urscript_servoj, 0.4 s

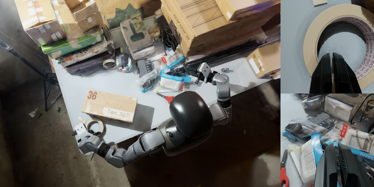R joints 2 -27 -37 -46 14 57 62, 247 -184 177, 75 54 -38, 60 -80 5, 4. L joints 1 50 37 17 -1 61 -62, 178 406 23, 46 -8 -89, 18 -97 18, 2. Camera 4 187 1072, 25 -10 -96, -39 -92 0
servoj([0.0285, -0.4725, -0.6446, -0.8085, 0.2438, 1.0006, 1.0851]) # right
rq_move(242) # right
servoj([0.0093, 0.8775, 0.6513, 0.2990, -0.0153, 1.0611, -1.0768]) # left
rq_move(248) # left

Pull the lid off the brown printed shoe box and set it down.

servoj([-0.2576, -0.5619, -0.1186, -0.8806, 0.1644, 1.2101, 0.9137]) # right
rq_move(245) # right
servoj([0.0678, 0.9793, 0.7025, 0.6549, -0.0164, 0.7478, -1.1846]) # left
rq_move(246) # left
